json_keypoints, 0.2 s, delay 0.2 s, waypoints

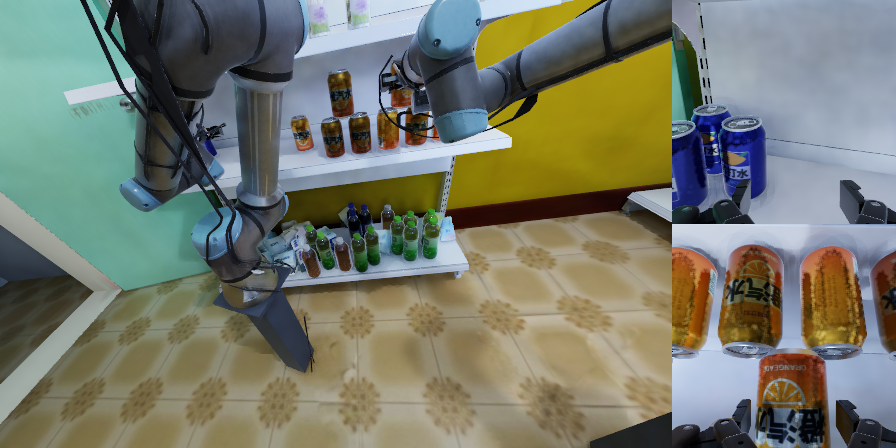R 455 127 886, 89 30 -35, -33 95 0, 72. L 350 802 825, 79 52 -31, 55 -83 0, 74. Camera -261 41 997, 70 37 -61, 34 -92 -17
{"right": {"points": [348.3, 90.7, 928.4, 469.6, 83.8, 886.5, 439.8, 170.5, 886.4]}, "left": {"points": [255.4, 739.1, 862.6, 376.5, 762.6, 824.9, 324.4, 841.4, 825.4]}}

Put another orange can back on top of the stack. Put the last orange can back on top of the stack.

{"right": {"points": [321.7, 71.4, 927.6, 442.5, 64.7, 884.6, 412.8, 151.1, 884.7]}, "left": {"points": [265.5, 703.3, 859.9, 386.0, 729.2, 822.2, 332.8, 806.7, 822.6]}}
